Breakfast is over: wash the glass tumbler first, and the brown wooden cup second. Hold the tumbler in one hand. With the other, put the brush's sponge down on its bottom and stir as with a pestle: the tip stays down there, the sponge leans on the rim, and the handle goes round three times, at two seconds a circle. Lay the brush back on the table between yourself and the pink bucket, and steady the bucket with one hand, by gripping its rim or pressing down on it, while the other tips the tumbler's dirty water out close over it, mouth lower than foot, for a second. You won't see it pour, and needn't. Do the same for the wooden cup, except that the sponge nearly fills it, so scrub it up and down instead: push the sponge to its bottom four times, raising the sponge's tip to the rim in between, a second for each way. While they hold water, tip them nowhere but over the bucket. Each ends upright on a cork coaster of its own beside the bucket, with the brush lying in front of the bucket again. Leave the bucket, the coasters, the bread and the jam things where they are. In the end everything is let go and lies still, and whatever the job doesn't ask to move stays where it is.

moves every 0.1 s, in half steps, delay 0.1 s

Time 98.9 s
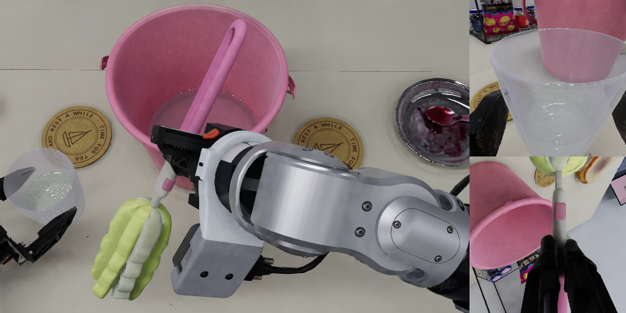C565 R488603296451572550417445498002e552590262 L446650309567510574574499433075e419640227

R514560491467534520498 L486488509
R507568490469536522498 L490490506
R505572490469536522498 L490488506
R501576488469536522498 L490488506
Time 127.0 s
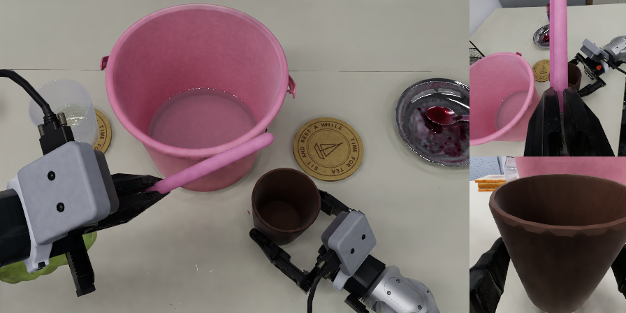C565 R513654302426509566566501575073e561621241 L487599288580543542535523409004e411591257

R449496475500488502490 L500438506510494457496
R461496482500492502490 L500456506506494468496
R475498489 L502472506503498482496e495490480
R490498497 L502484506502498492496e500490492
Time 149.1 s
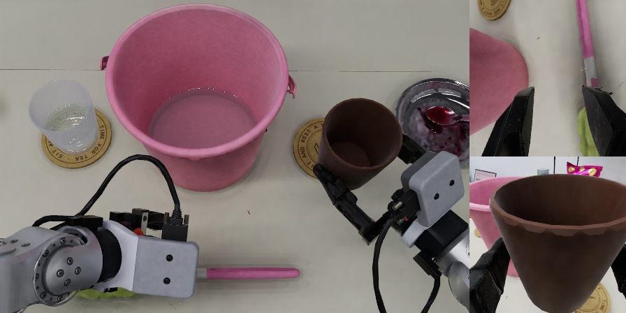C565 R530626311438508578578498562073e567601236 L483642290549581532487544411039e420596268

R462418540498500504490 L451400559508522504500
R452430548 L453412568506530506500
R447442555 L454428574502536508500
R443460559496498502490 L466460572500536508500
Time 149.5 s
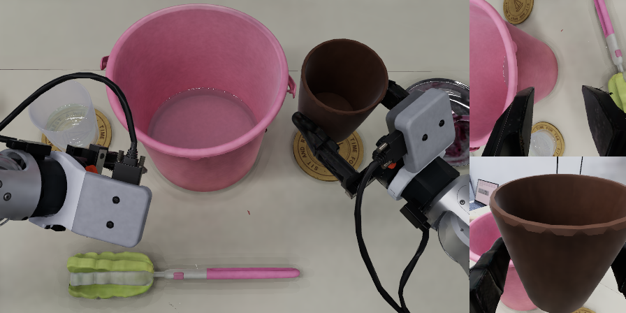C565 R522611318437507577577498563073e566597240 L476625299553581527472546416039e414589261

R447472559 L477484565496534508500
R462486548 L486500547496526506500
R462492546496502498490 L498520540496520504500
R460496548 L506532534496516502500
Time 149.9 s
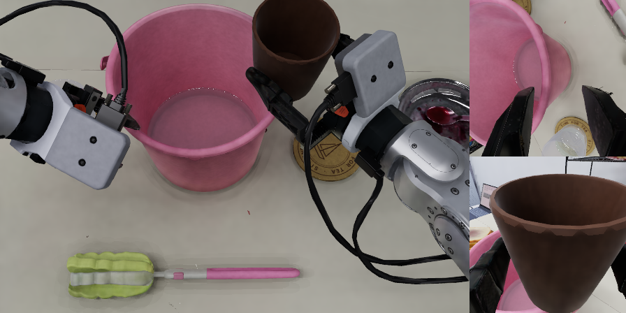C565 R512606327435508576576500565073e562600250 L473623309553583515453543423039e419591267

R456496546e467522554 L515538529496514500500
R468500540e470520542 L509528524
R474494533 L507518514
R481490527502502500490 L506512508
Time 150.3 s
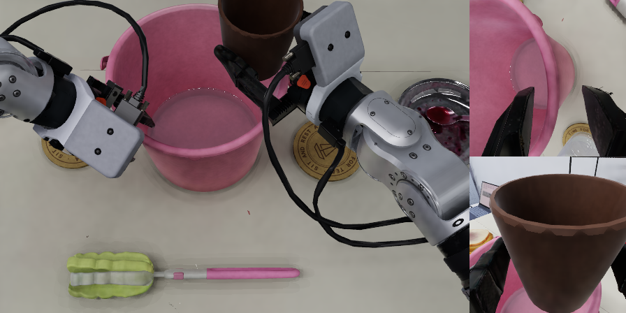C565 R505607334435510576576501565073e557603258 L476629313553585509446541426039e423594271

R481490521 L508510506
R483492517 L508508506
R485494513 L504504504
R485492511 L502500504
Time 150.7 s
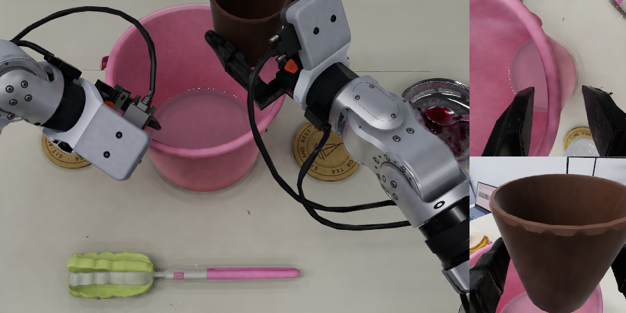C565 R503607338436510576577501564073e554604261 L477631313553585509446541427039e424595272

R485492511 L500498504
R483492511 L500496504
R483492511 L500496504
R486490507 L500496504
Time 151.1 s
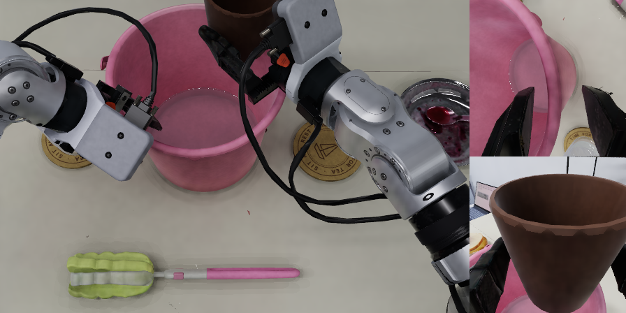C565 R501607340436510576577501564073e552604263 L477632313553585509446541427039e424596272

R490490502 L500496504
R494488500
R492488500
R492488500
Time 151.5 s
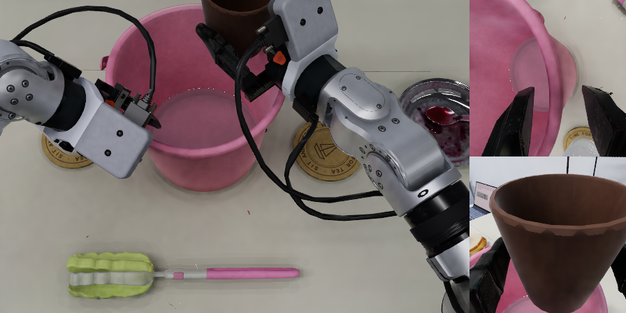C565 R500608340437511577577501564073e552604264 L477632314553584509447541426039e424596272

R492488500
R494490500
R496494500
R498496500
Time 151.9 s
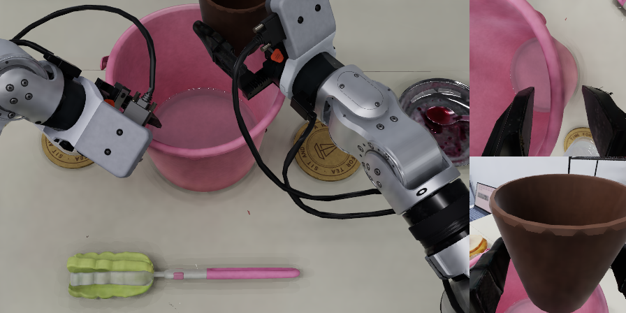C565 R500607340436510576577501564073e551604264 L477631314553584509447542426039e424596272

hold
hold
R500498500511496485490 L500500500500500500461
R500498500525496471490 L500500498500500500461
R500500500543494448490 L500500500500500500474
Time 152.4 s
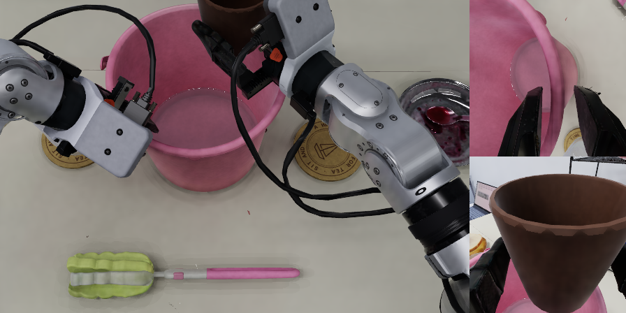C565 R499606340436510576576495565073e551604264 L477631314554584510448542426020e424596272

R502504500555494433490 L498502496498500502487
R498504498566490419490 L498502498498500502487
R498506498574488410490 L498502498498500502487
R500508498577488404490
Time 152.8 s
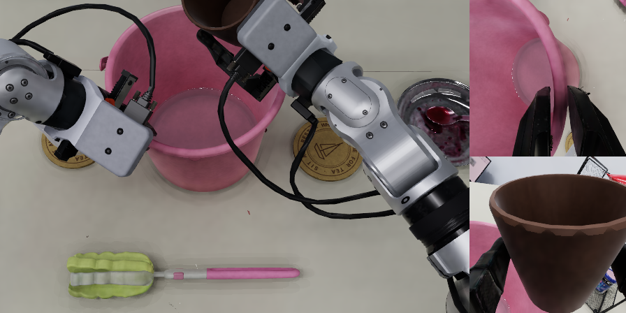C565 R499605340436509576561447558073e551602264 L478631314554584510448542426014e424596272

R502508498581490402490
R506510500581490402490
R504510500581490402490
R506512502575492406490
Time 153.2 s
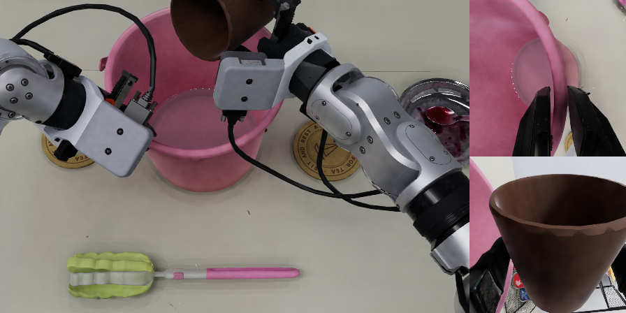C565 R498605340435509575513403522073e551599264 L478631314554584510448542426014e424596272

R506512502570494412490e502494498
R508512502557494429490e502500498
R506504502547496444490
R506502502526498469490
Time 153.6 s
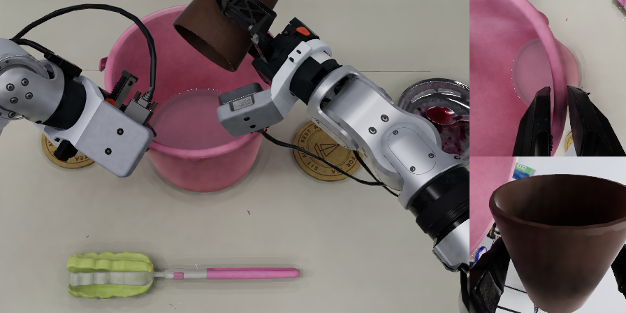C565 R498607340435510575466408483073e551597264 L477631314553584509447542426014e424595272

R506502504513502485490
R506502504
R506500504
R504500502
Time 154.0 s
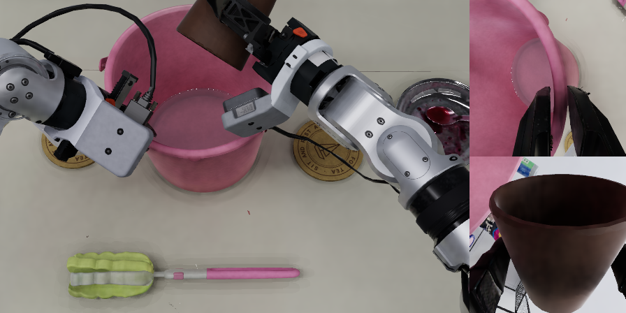C565 R499607340435511575457413475073e551596264 L477631314553584509447542426014e424595272

R504500502
R504500502
R504500502
hold
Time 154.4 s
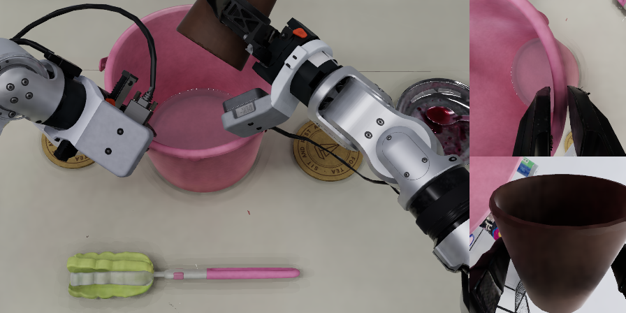C565 R499607340435510576457414475073e551596264 L477631314553584509447542426014e424595272

hold
R500500500487502517490
R500502500474502531490
R500500500451506559490
R500500500438508575490
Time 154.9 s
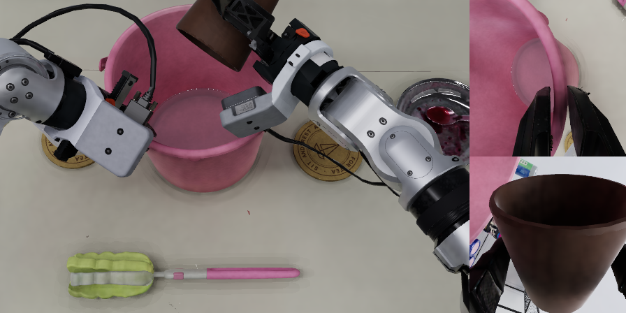C565 R499607340435510576466408483073e551597264 L477631314553584509447542426014e424595272

R498496500426510590490
R496494498423508598490
R496492498419510602490
R496494498417510602490
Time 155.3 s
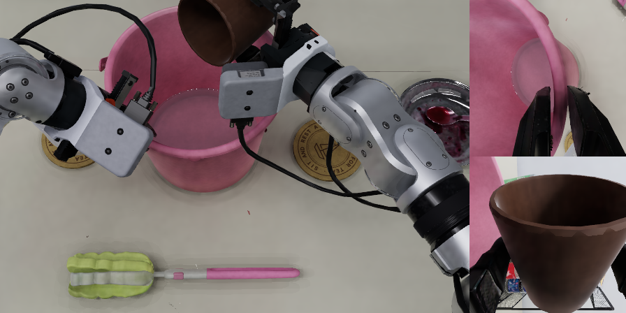C565 R500607341437511577515404525073e551601264 L477631314553584509447542426014e424595272

R492492496421508598490
R494494496427506594490
R494494496436506581490e496526500
R494494494442504573490
